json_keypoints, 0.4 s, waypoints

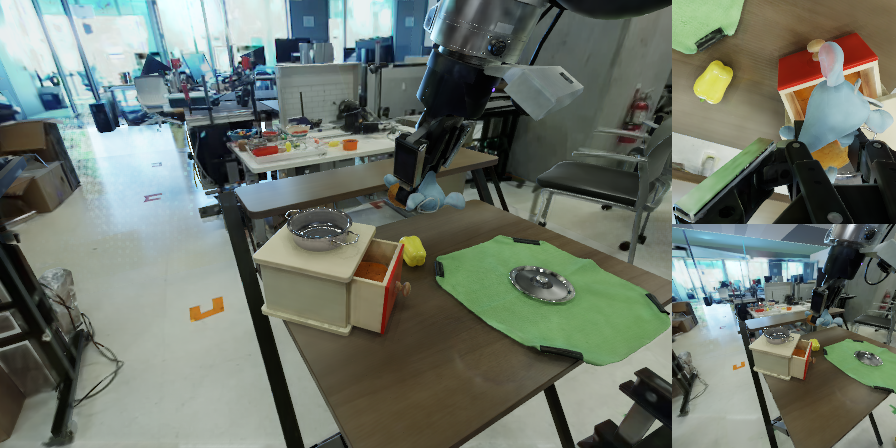R 610 221 205, 26 14 -96, -47 88 1, 34. Camera 268 455 369, 83 -30 -46, -36 -93 -3
{"arm": {"points": [579.5, 203.4, 319.4, 623.0, 196.9, 204.6, 597.9, 244.3, 204.9]}}

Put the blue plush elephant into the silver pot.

{"arm": {"points": [627.3, 265.7, 352.6, 653.0, 267.0, 235.0, 644.0, 285.2, 235.0]}}
